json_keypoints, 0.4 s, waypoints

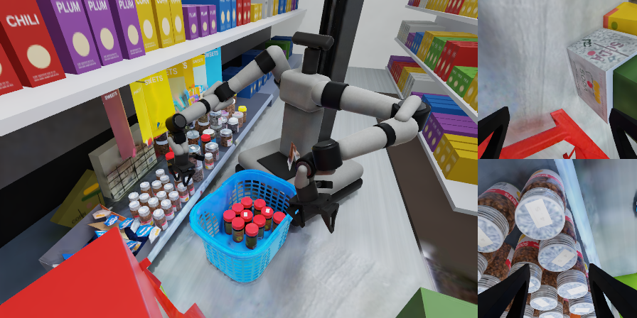R 548 -106 106, 16 6 -99, -26 97 1, 53. L 341 422 210, -5 47 -88, -22 86 47, 90. Camera 781 687 761, -45 -69 -56, -84 55 0
{"right": {"points": [528.9, -113.0, 224.1, 557.8, -141.2, 105.5, 538.9, -71.1, 106.4]}, "left": {"points": [346.8, 365.3, 316.1, 328.6, 468.5, 236.1, 352.8, 374.9, 184.7]}}

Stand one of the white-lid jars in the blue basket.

{"right": {"points": [526.3, -113.5, 199.4, 556.4, -145.0, 81.6, 539.5, -72.8, 81.4]}, "left": {"points": [346.9, 365.2, 316.2, 328.6, 468.5, 236.3, 353.0, 375.1, 184.9]}}
